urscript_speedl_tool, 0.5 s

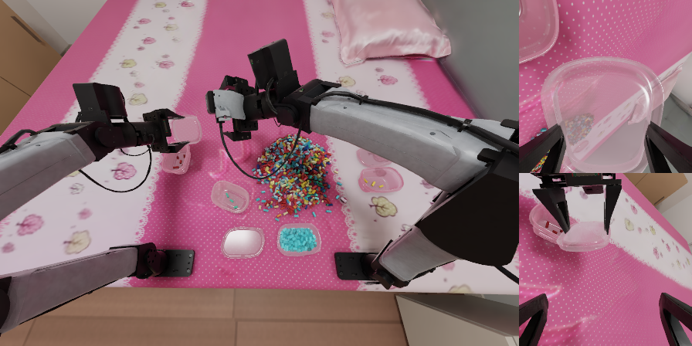R -97 334 321, -81 50 30, -9 -62 78, 98. L -239 405 322, 47 65 60, -8 -65 76, 70. Camera 552, 0 92 40, 100 0 0

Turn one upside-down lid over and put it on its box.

speedl(in_tool([0.004, 0.000, 0.039, 0.05, 0.08, -0.13]), a=5) # right
rq_move(0) # right
speedl(in_tool([-0.018, 0.002, 0.007, -0.07, 0.02, -0.07]), a=5) # left
rq_move(85) # left
